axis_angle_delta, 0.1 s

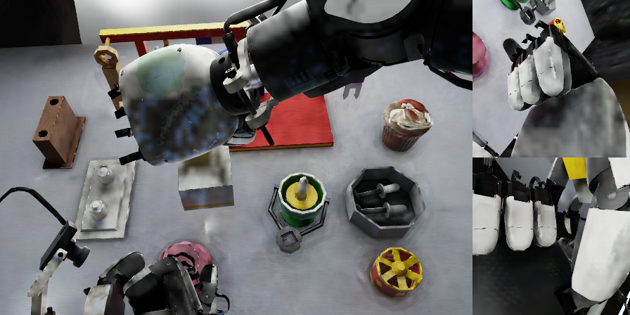R 437 76 143, -1 0 -100, 10 -99 0, 18, tips 44 95 67, 46 50 72, 27 74 5, 40 74 -9, 51 73 -27. L 316 112 68, 54 -10 -84, -19 -98 0, 64, tips 32 -117 72, 34 -28 75, 12 -75 5, 24 -76 -10, 38 -78 -26. Camera 168 25 491, 56 3 -82, -2 -100 -5

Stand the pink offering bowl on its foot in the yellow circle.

right position: 0.0 7.6 -1.4; rotation: -0.02 -0.18 -0.98 2.0; gripper: 0.0; thumb: 0.0 0.0 0.0; index: 0.0 0.0 0.0
left position: 0.2 -0.1 -0.9; rotation: -0.92 0.02 0.40 0.4; gripper: 6.0; thumb: 0.0 0.0 0.0; index: 0.0 0.0 0.0
